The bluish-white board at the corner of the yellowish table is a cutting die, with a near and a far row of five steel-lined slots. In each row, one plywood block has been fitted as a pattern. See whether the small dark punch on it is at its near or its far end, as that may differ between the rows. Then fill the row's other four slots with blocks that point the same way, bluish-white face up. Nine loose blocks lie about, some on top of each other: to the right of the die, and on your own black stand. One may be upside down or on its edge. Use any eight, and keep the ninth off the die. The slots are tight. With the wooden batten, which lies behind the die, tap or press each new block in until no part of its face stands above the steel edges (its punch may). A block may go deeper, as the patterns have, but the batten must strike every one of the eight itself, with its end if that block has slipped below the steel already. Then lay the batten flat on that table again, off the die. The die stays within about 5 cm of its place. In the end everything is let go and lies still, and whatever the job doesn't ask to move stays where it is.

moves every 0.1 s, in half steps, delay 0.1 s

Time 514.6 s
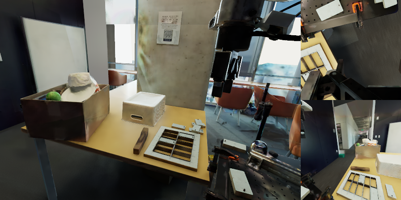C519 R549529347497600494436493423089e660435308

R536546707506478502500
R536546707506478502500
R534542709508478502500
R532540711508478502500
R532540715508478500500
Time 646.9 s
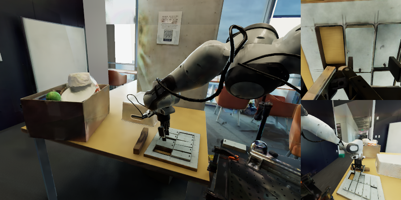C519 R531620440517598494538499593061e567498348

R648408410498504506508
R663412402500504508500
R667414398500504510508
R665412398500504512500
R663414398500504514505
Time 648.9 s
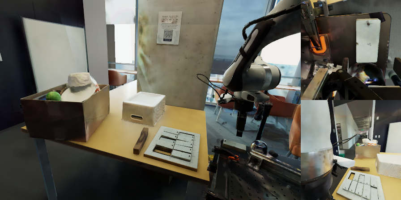C519 R610590404507600495553501585075e605441326

R490496518506494506500
R492496518506494504500
R492496514504496504500
R494498510
R496498506
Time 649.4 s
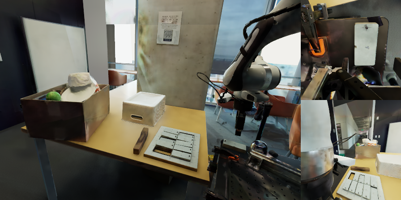C519 R609589405505600497551500586075e606441326

R498498504
hold
hold
hold
hold
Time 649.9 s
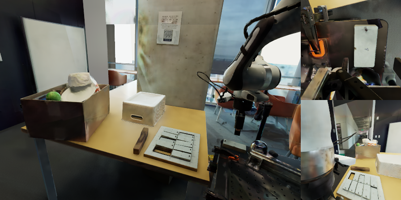C519 R609589406504600497550500586075e607440328

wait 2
R502508498
R502516498
R500528498
R500534500
R498538500
R496540500
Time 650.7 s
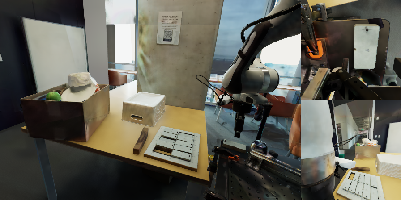C519 R609594406506600497550500587075e606442331

R496540500
R500540498
R504540498
R510540498
R512540496
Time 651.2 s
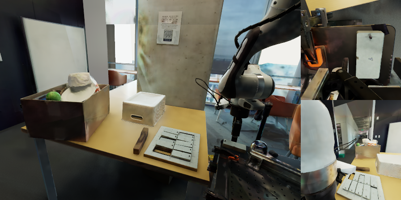C519 R607599406502600497551501586075e603444337

R514542496
R514542494
R516544494
R516536494
R518528494
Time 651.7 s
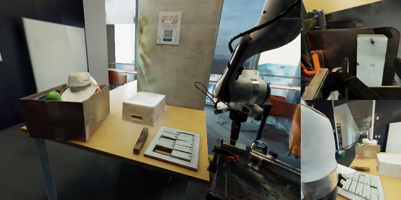C519 R607604406502600497550501586075e600447340

R516520494
R514516492
R514514490
R514514490
R514512490
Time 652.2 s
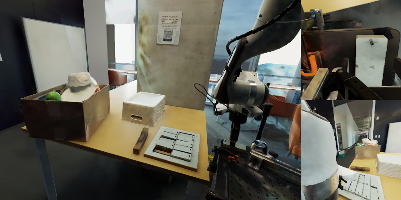C519 R607605406503600497551501586075e598448341

R512510492
R508506494
R504502498
hold
hold
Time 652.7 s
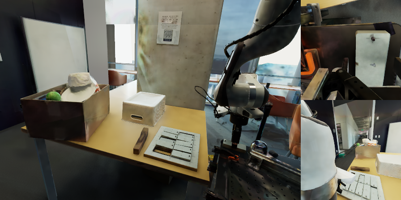C519 R609607405505600497551500586075e596450341

R496496500
R496496500
R496496500
R496496500
R496496500
R496496500
R496496500
R496498500500502502460
R498498498500502502460
R500498498500502500460
R502500498500502500460
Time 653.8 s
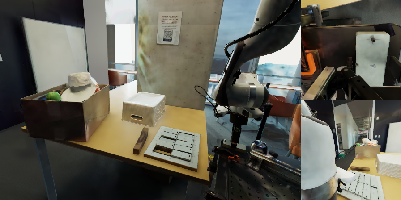C519 R609607406504600497551500586054e596450341

R502500498500502500460
R502500498500502500460
R502500498500502500460
R502500498500502500460
hold
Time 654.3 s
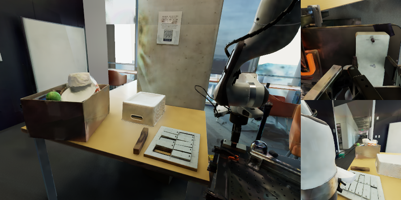C519 R609607406504600497551500586048e597449341

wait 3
R496484500
R490466502
R476446505
R458434503
R430438502496460500490
R412446504496420500490
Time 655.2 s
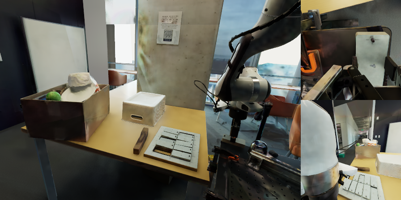C519 R605598408505600499548498588048e600446336

R392460509496388498490
R379468519496368498490
R375476531498360498490
R371482537498356496490
R375494539500354494490
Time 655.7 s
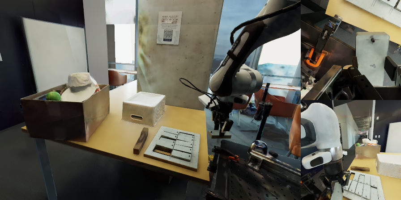C519 R586593409505600502483498599048e604443333

R379504541500352494490
R383518541502352492490
R387534543504352492490
R389552543506352490490
R391570541506352490490
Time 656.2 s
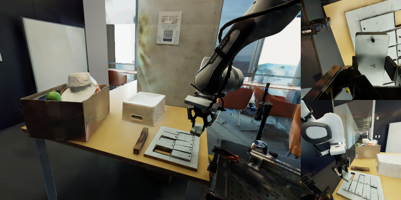C519 R560592415497600508408495540048e601446339

R391586539506352488490
R389596537504352488490
R389604535504352490490
R385608533504350490490
R391612531502356492490
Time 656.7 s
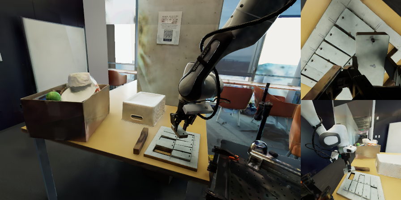C519 R539600421492599509412497452048e594455350

R395614527502360492490
R417614520500390494490
R438612510498416494490
R462614501496448494490
R476616495496470492490
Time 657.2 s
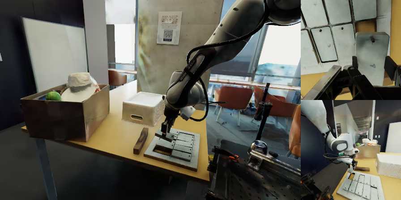C519 R525610425488599507456501410048e590466361

R486616492496482494490
R490614490496488494490
R494596488496490494490
R496578488496492496490
R498560486496492496490
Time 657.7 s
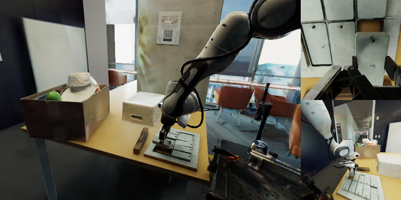C519 R523622426489599506462501408048e586475365

R500550486494492496490
R502546484494492496490
R502546482494492496490
R504544484494494494490
R504534488496496496490
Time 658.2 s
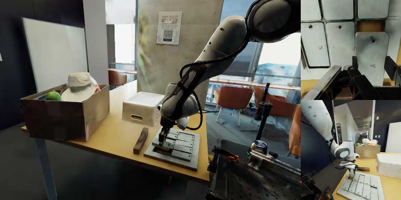C519 R522626425489599505464500407048e585477366

R502520494
R500504498
R500494500
R500490500
R502492498
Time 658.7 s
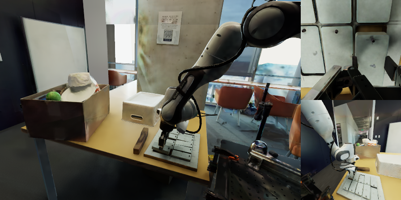C519 R522629425490599504465500406048e584480367

R504494496
R504494494
R504494496
R504494496
R504494496
R504496496
R506496496
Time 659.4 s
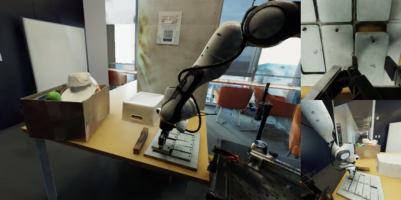C519 R522628425490599503465500406048e584480367

R506498496
R504500496
hold
hold
hold
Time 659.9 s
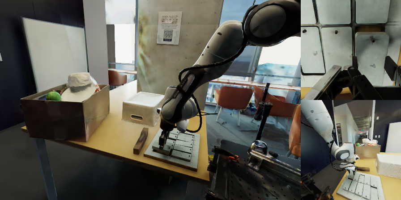C519 R523628424490599503465500406048e585479367

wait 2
R502504500
R508510496
R508510498
R504510500
R500508502
R498506504
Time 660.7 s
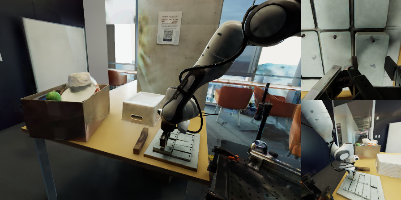C519 R524629423491600502465499406048e585479367

R498506506
R496506506
R496504506
R496506504
R498506504
R498506502
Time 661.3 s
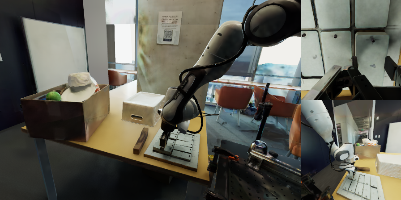C519 R524629424491600503465500406048e585479367

R498506502
R498506502
R498504502
hold
hold
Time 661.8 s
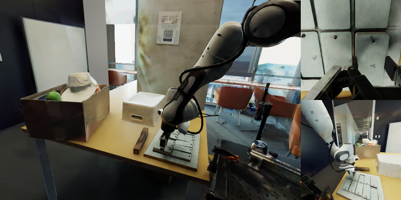C519 R524630424490599503465500406048e585480368

hold
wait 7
R500502500
R500504500
R502506498
R504506498
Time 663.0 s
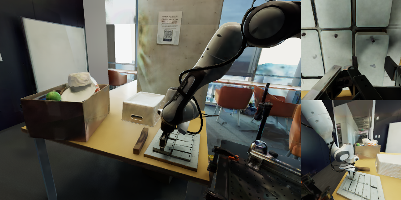C519 R524630424490599504465500406048e585480368

R504506498
R504506498
R504506498
R502508498
R500508498500500498490
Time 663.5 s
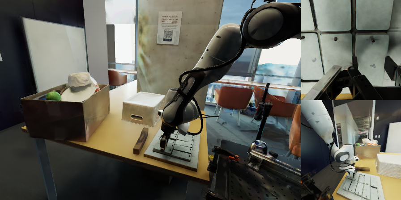C519 R524631424491600503465500406048e584481368

R498508500498500496490
R498510500498500492490
R498510500496500490490
R500508500498500490490
R500506500498500492490
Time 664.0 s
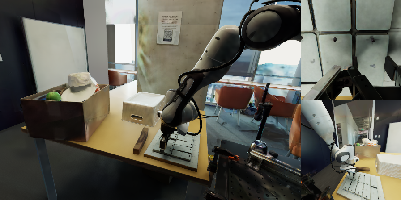C519 R524632424492600502466499406048e584482368

R500506500500500494490
R500506500
R498506500
R498506500
R498506500
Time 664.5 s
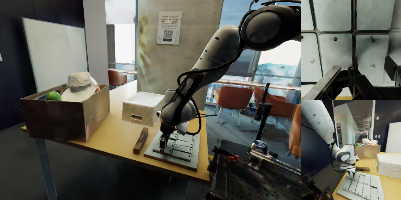C519 R524632424494600501467499406048e583483368

R498504500
R498504500
R498504500
hold
hold
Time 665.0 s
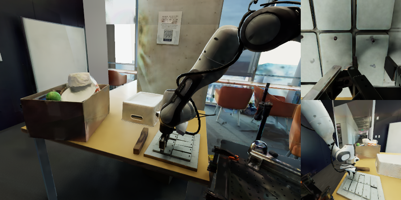C519 R524633424495600502466500406048e582483367

hold
hold
R502500500500500500514
R502500500500500500513
R502500500500500500513
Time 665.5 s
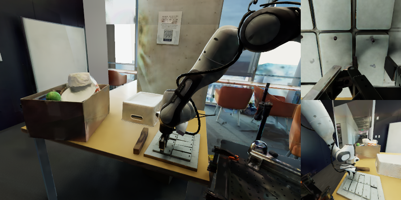C519 R524633424495600502466500406053e582483367

R502500500500500500508
R504496500
R504496500
R504496500
R504496500
R504496500
R504496500
R504496500
R504468500
R504442500
R498410506500488498500
R496384504498478494500
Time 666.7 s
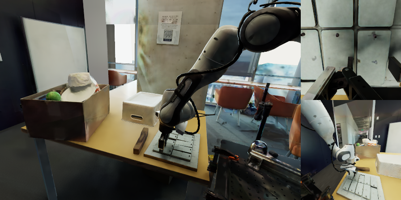C519 R523631425495600503466501406061e583482367

R486370516496442484504
R477366527495412476500
R463386547501392466506
R450410563509384460500
R440448572523384455500
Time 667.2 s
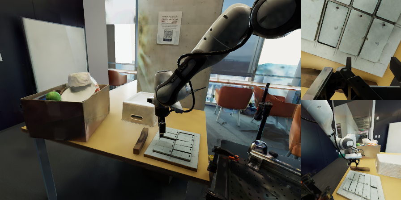C519 R519607433509599506515504401068e585476364

R430478576533386451500
R420502580541388449500
R416514584545388447500
R416518588548388445500
R415516592548388445500
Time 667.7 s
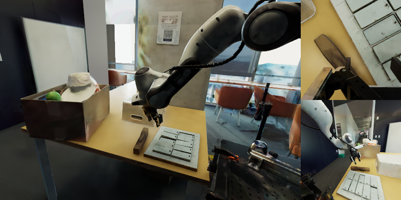C519 R508603447523587543577511437068e577485359

R422530580541404457500
R430546566533420465500
R449562543519448476500
R461570527508468486500
R468552515502482494500
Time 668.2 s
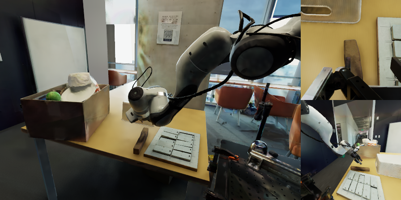C519 R501609458517572568597501475068e570497356

R470530509500488498500
R474512505500490500500
R476504503498492500500
R480504501498492500500
R482506500498492500500
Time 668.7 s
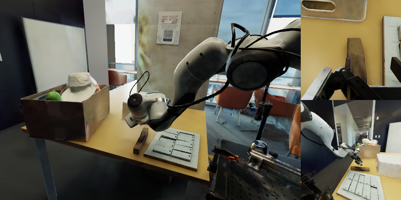C519 R499613459515570570598500479068e569503356

R486510498498494500500
R492510498
R496506500
hold
hold
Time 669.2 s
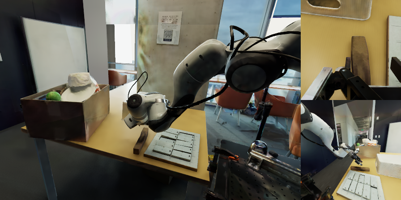C519 R497614459513570570598499482068e569504357

hold
hold
hold
hold
R496526496498496500500
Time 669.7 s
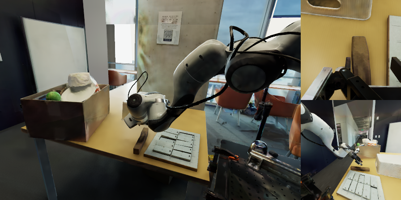C519 R497614459513571570598500482068e569505357

R490550496498492500500
R486572496500490500500
R484586498500490500500
R486582500502492500500
R486574504
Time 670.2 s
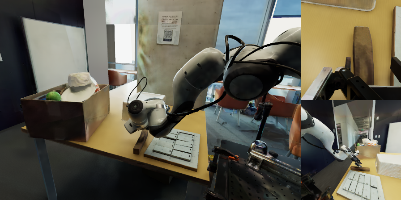C519 R496625458511572569599499486068e569512357

R488564508
R488558508
R490540508
R492522508
R494508506
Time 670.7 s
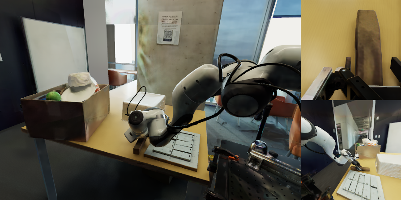C519 R495635458509571570599499488068e570522359

R494498506
R498496504
R500498504
hold
R504502502
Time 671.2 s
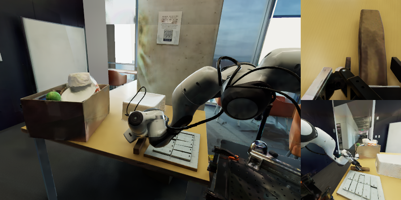C519 R494635458508571570599500489068e571524359

R504502500
hold
hold
hold
hold
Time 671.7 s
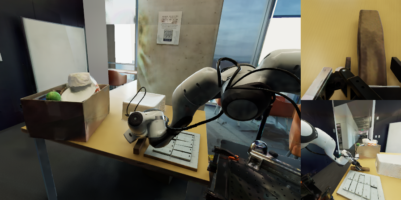C519 R494635459509571570599499488068e571525359

R500500498500502500460
R500500498500502500460
R500500498498502500460
R500500496498500502460
R504504498498500500460
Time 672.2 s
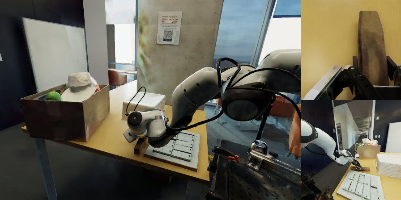C519 R494635459509570570599500487047e571525359

R504504498498500500460
R504504498498500500460
R504504498
R504504498
R504504498
R504504498
R504474498
R504446498
R508408494
R506370492
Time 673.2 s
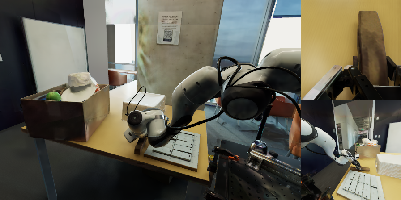C519 R495633459510571569599500486047e570521358

R508360484503522520490
R517364474507546540490
R529382463510572562490
R539398457512590576490
R545406453512598584490
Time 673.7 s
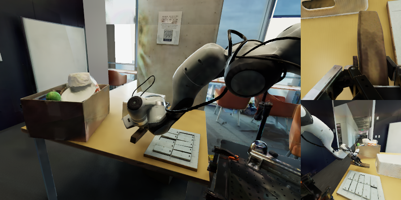C519 R496617456512572568591520463047e569505355

R547406453514604586490
R549406453514606588490
R549406453514606590490
R549412451515606592490
R551418451515606592490
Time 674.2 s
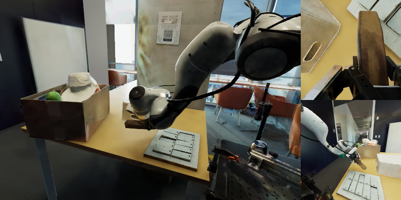C519 R504605447516576563521560423047e567491343

R551428449518608589490
R551436449520610585490
R547444449520612583490
R543448451522614583490
R543452453522614583490
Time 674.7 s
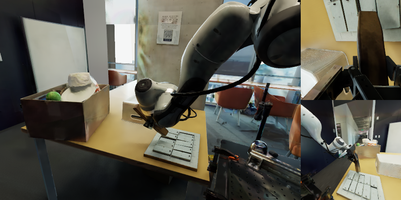C519 R512600439519578559445559440047e567483332

R543454453524614581490
R541460455524612581490
R539464457524612581490
R531474463520598573490
R525484471518582563490
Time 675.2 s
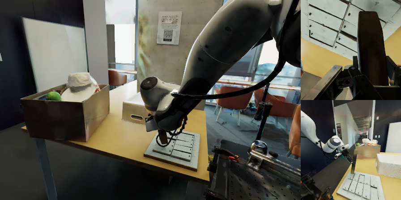C519 R521600429523582553403519512047e567481320

R514502484515552542490
R506518494511528524490
R498510504510512514490
R490498510508504510490
R482486512506502508490
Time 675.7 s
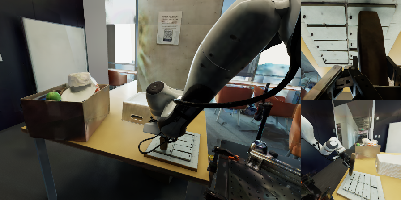C519 R526606425522583551406504534047e567482316

R480476511506500506490
R478472511504500506490
R478472511504500506490
R480474509504500506490
R486478506
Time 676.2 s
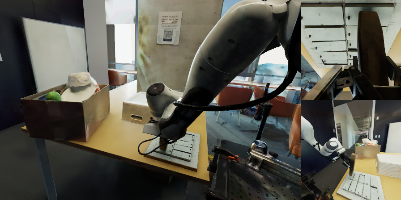C519 R525605426521582552406502535047e566483316

R492486502
R498492498
R500498496
R504500496
R504500498
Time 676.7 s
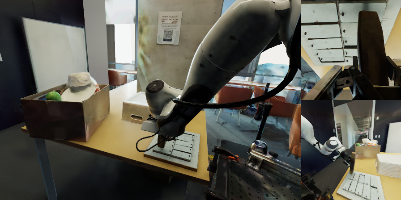C519 R523603427519582553406500535047e567482316

R504502498
R504502498
R504502498
R504502498
R504500498
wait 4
R502508498496500500490
R502516496492500502490
R502524498492500502490
R500530498492500502490
R498534502
